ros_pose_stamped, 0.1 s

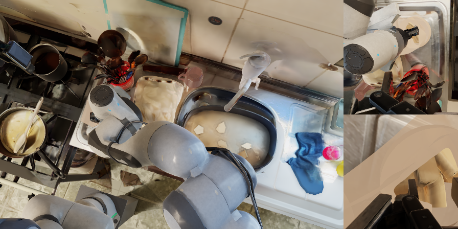R 345 305 208, -5 12 -99, -36 93 12, 39. L 332 434 694, -10 -23 -97, 0 97 -24, 88. Camera 186 -1 1368, 22 7 -97, 30 -95 0
right_pose: {position: {x: 0.3446, y: 0.3049, z: 0.2083}, orientation: {x: 0.182, y: -0.981, z: -0.061, w: 0.012}}
right_gripper: {position: 0.0393}
left_pose: {position: {x: 0.3325, y: 0.4343, z: 0.6942}, orientation: {x: -0.006, y: -0.992, z: 0.118, w: 0.048}}
left_gripper: {position: 0.0880}

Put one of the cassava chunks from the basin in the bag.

right_pose: {position: {x: 0.3438, y: 0.3031, z: 0.2103}, orientation: {x: 0.181, y: -0.982, z: -0.061, w: 0.013}}
right_gripper: {position: 0.0397}
left_pose: {position: {x: 0.3324, y: 0.4343, z: 0.6943}, orientation: {x: -0.006, y: -0.992, z: 0.118, w: 0.048}}
